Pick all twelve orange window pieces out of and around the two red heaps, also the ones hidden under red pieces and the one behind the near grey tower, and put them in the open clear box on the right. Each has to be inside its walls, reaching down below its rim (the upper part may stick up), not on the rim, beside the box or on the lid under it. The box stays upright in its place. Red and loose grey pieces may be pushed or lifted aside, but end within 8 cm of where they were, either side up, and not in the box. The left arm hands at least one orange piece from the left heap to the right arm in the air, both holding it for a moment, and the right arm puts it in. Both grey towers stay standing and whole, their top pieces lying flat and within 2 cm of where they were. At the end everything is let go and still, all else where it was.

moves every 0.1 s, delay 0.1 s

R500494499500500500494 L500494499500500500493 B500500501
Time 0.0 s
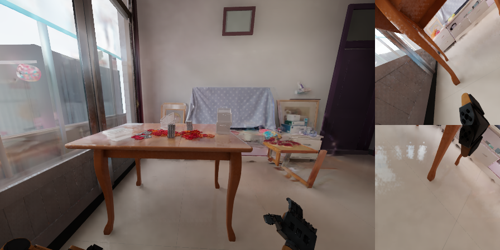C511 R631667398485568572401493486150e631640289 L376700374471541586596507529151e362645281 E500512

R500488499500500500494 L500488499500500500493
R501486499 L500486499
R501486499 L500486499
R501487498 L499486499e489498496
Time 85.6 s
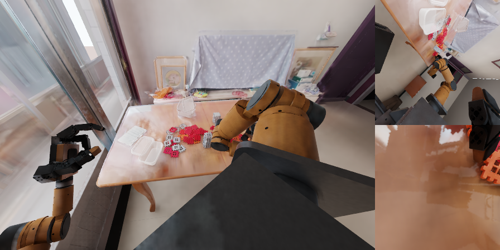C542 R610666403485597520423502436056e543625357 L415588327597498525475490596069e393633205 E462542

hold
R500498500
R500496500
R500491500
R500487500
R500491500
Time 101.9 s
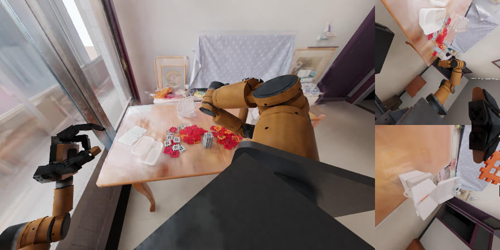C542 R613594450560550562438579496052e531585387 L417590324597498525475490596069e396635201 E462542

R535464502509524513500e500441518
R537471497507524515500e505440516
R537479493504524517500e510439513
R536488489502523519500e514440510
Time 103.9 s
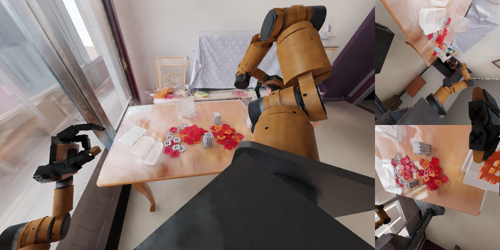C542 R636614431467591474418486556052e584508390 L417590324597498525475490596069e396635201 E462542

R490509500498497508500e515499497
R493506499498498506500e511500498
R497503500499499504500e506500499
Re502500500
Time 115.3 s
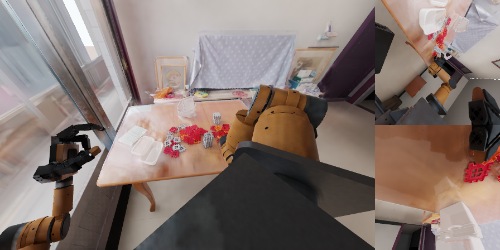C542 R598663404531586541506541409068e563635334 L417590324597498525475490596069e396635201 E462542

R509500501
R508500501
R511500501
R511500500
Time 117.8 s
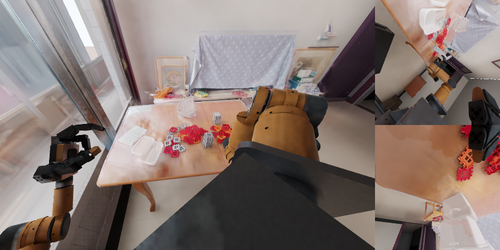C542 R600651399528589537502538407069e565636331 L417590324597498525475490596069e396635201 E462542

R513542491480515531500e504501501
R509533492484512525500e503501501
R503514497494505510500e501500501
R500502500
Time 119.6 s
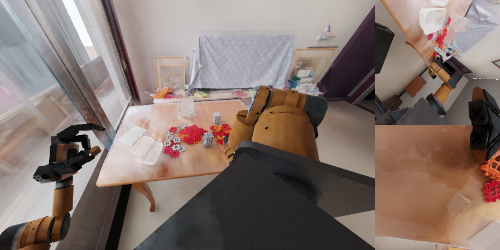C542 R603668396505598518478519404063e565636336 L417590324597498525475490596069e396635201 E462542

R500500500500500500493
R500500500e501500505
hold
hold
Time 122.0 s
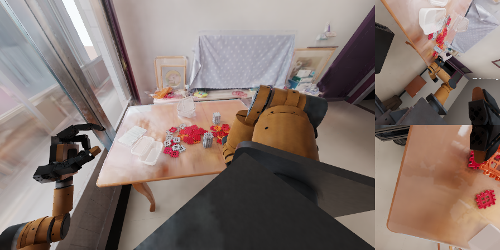C542 R595658387499600509477509403056e560635334 L417590324597498525475490596069e396635201 E462542

R500508499
R499508500
R499507500
R500507500
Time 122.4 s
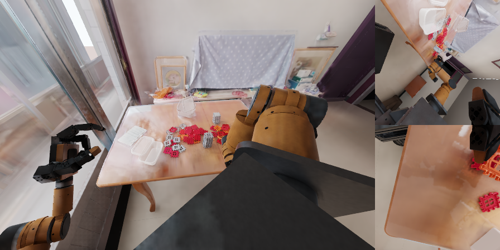C542 R595661387499600509477509403056e560635334 L417590324597498525475490596069e396635201 E462542

R500506500
R500505500
R500505500
R499504499
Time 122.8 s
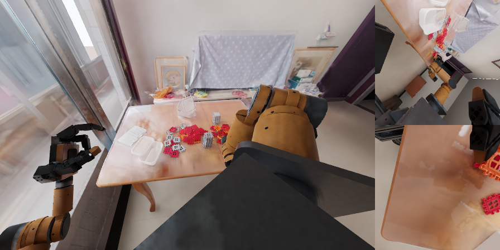C542 R596663387499600509477508403056e560635334 L417590324597498525475490596069e396635201 E462542

R499504499
R500504500
R500502500499500500514
R500500500500500500514
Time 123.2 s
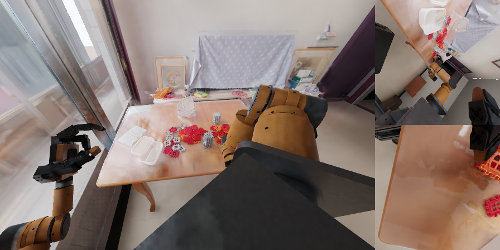C542 R595665387499600508477508403065e559635334 L417590324597498525475490596069e396635201 E462542

hold
hold
hold
hold
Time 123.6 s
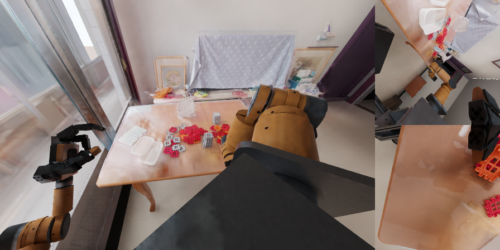C542 R595665387499600509477508403069e560635334 L417590324597498525475490596069e396635201 E462542

hold
R501499499499500501500
R502498499499500503500
R502499499499500503500
R502499499499500502500
R502499499499500502500
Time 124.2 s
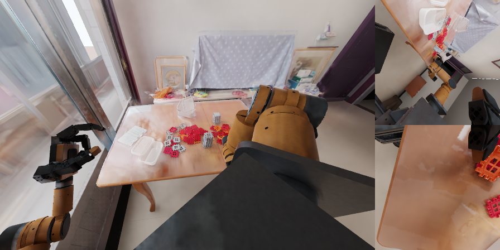C542 R596664387495600507476506403069e561636334 L417590324597498525475490596069e396635201 E462542

R502499499499500503500
R502499499
R502499499500501502500
R502499499499501503500
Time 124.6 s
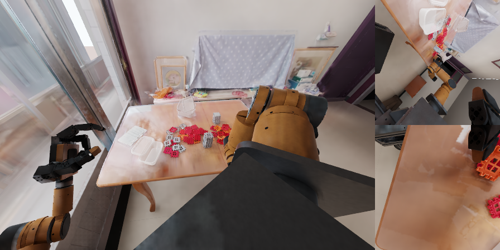C542 R597664386491599506476504403069e563636334 L417590324597498525475490596069e396635201 E462542

R502499499
R501498499
R500496500
R500498500
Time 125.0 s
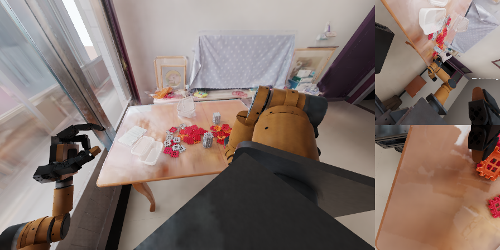C542 R597663386489599505475503403069e564636333 L417590324597498525475490596069e396635201 E462542

hold
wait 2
R500502499500502502500
R500505499501504503500
R499506499501503502500
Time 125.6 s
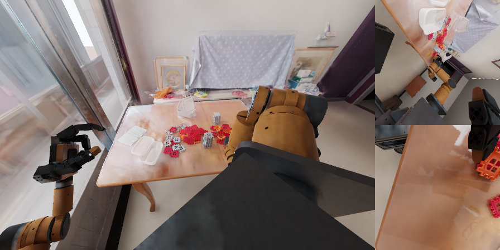C542 R597664386488599507472503404069e563636333 L417590324597498525475490596069e396635201 E462542

R498506499
R498506500
R498505500
R499503500
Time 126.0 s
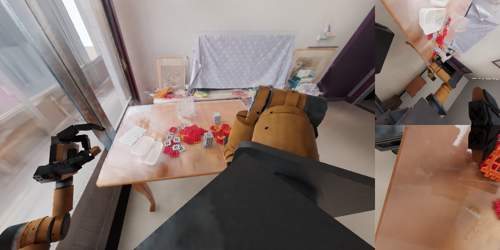C542 R597666385487599507472503404069e562636333 L417590324597498525475490596069e396635201 E462542

R499502500
R499502500500500500494
R500502500500500500494
hold
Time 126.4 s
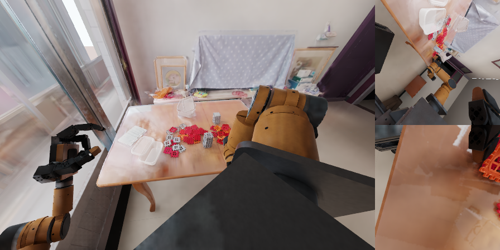C542 R596667385487599507472503404062e562636333 L417590324597498525475490596069e396635201 E462542

R499501500
R499500500500500500489
R500500500500500500489
hold
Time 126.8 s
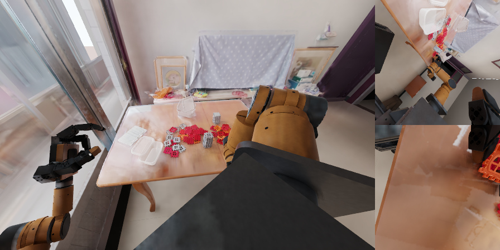C542 R596667385487599507472503404050e561636333 L417590324597498525475490596069e396635201 E462542

hold
hold
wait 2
R500498500
R500497500
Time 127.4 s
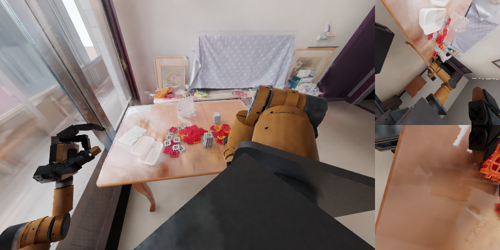C542 R596667385487599507472503404051e561636333 L417590324597498525475490596069e396635201 E462542

R500492500
R500487500
R500487500
R500487500
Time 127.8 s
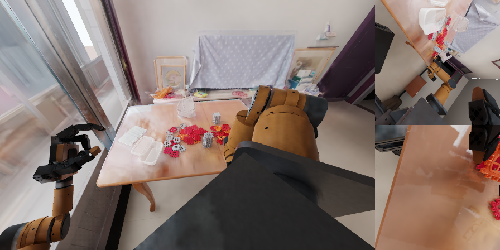C542 R596662385487599507472503404051e562636333 L417590324597498525475490596069e396635201 E462542

R501486500
R501491500
R500492500
R500488500
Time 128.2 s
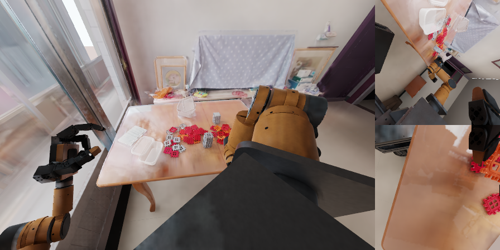C542 R596658385487599507472503404051e562636333 L417590324597498525475490596069e396635201 E462542

R501488500
R501494500
hold
hold
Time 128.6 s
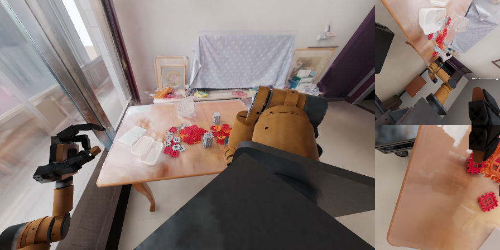C542 R596655385487599507472503404051e563636333 L417590324597498525475490596069e396635201 E462542

hold
R499500501e500500501
R499499505501500500500e498500503
R499497511504500499500e497499506
R498496516506500498500e494498510
R497494521508501498500e491497513
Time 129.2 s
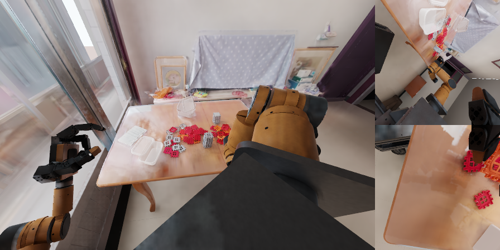C542 R596654390489599512472508404051e561635336 L417590324597498525475490596069e396635201 E462542

R497492526510502497500e488496516
R497489531511503497500e487495519
R497486535512503497500e486493522
R497483537513504496500e484491524
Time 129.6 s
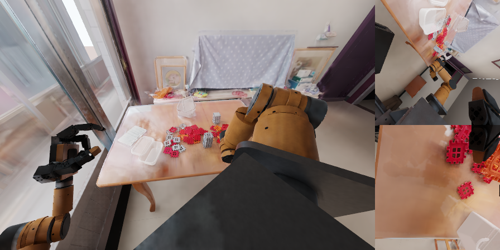C542 R595649403495596529469526409052e555633344 L417590324597498525475490596069e396635201 E462542

R498480539515506496500e482489526
R499477542516507497500e482486528
R501473543516508497500e481483530
R503469542516510496500e481480531
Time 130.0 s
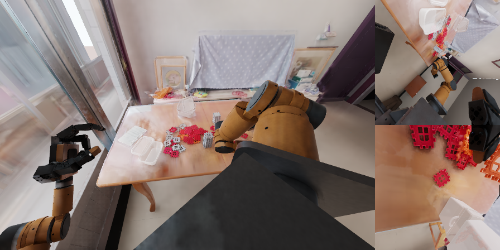C542 R596639420507586550462549421052e548627355 L417590324597498525475490596069e396635201 E462542

R506466542516512497500e480476532
R508464540516513498500e480473532
R511462538516515498500e481469532
R515460535515517499500e481465532
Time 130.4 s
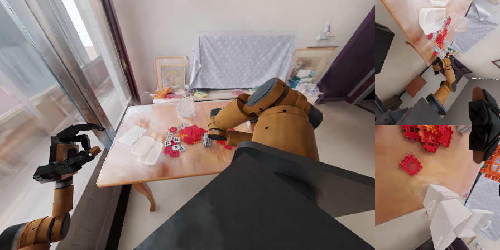C542 R601624438524571566451568445052e540616369 L417590324597498525475490596069e396635201 E462542

R518459530513519500500e483461532
R521460526512520501500e485458531
R524462522511521502500e489456529
R527465517509522503500e492454528
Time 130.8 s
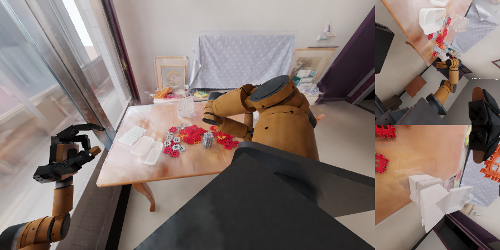C542 R611607449546559567439576475052e534598382 L417590324597498525475490596069e396635201 E462542

R528468512507523505500e495451526
R530473507506523506500e498449524
R531478503504523507500e503450522
R531483498501524508500e505448519
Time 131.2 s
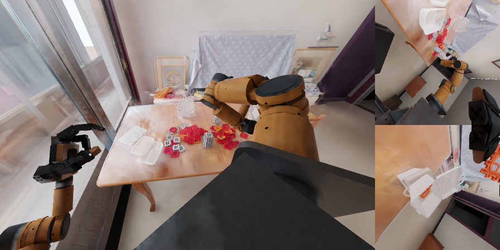C542 R625596452564558551431572505052e533577392 L417590324597498525475490596069e396635201 E462542

R529488495499523510500e509447516
R527493493497521512500e513448514
R525498490496520512500e517450511
R522503488494520513500e520453509
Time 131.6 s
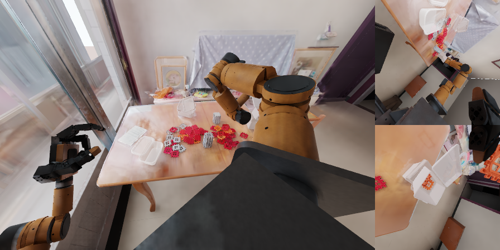C542 R637593448567570524426562527052e539556398 L417590324597498525475490596069e396635201 E462542

R518508487492518514500e523455507
R514510487491516515500e526458505
R512513486490515515500e527461503
R508515487490513515500e529465502
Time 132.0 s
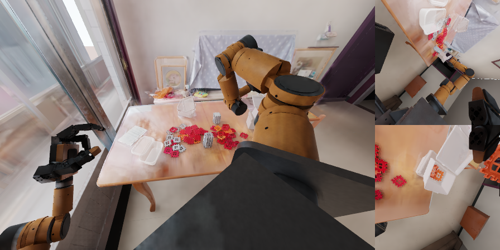C542 R644597441553584496423551538052e549538401 L417590324597498525475490596069e396635201 E462542

R504517487489511516500e530468500
R501517488489509516500e531470498
R499516489489507516500e531474498
R497517489489505515500e530478497
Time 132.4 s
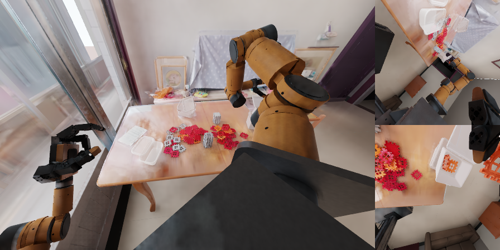C542 R645605435530592474418539542052e562526401 L417590324597498525475490596069e396635201 E462542

R495516490489504514500e530483497
R494515491489503514500e529485497
R493514493490502513500e527488496
R493513494491501512500e524491497
